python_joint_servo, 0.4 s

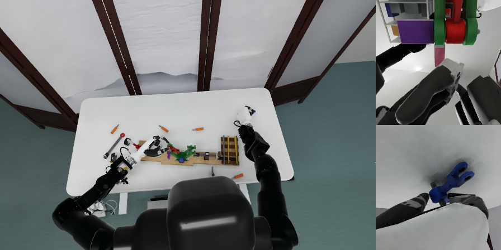R joints 59 -7 -20 14 -119 -7 -12, 612 -376 23, 28 -53 -80, 90 43 4, 27, tips -18 139 186, -14 181 189, -25 143 149, -46 148 144, -68 151 138. L joints -33 39 -25 -84 43 1 -24, 394 79 191, -13 -95 27, 99 -13 0, 20, tips 44 121 189, 45 182 194, 49 130 149, 69 135 140, 89 138 130. Camera -7 12 1143, 47 -3 -88, -7 -100 0
right.servo_j([1.024, -0.117, -0.357, 0.253, -2.069, -0.130, -0.215])
right.gripper.move(0.027)
right.move_thumb(-0.018, 0.139, 0.186)
right.move_index(-0.014, 0.181, 0.189)
right.move_middle(-0.025, 0.143, 0.149)
right.move_ring(-0.046, 0.148, 0.144)
right.move_little(-0.068, 0.151, 0.138)
left.servo_j([-0.579, 0.674, -0.430, -1.474, 0.744, 0.026, -0.428])
left.gripper.move(0.020)
left.move_thumb(0.044, 0.121, 0.189)
left.move_index(0.045, 0.182, 0.194)
left.move_middle(0.049, 0.130, 0.149)
left.move_ring(0.069, 0.135, 0.140)
left.move_little(0.089, 0.138, 0.130)

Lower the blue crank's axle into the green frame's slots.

right.servo_j([1.115, -0.260, -0.361, 0.538, -2.076, -0.042, -0.303])
right.gripper.move(0.000)
left.gripper.move(0.026)
left.move_thumb(0.045, 0.121, 0.189)
left.move_index(0.045, 0.181, 0.194)
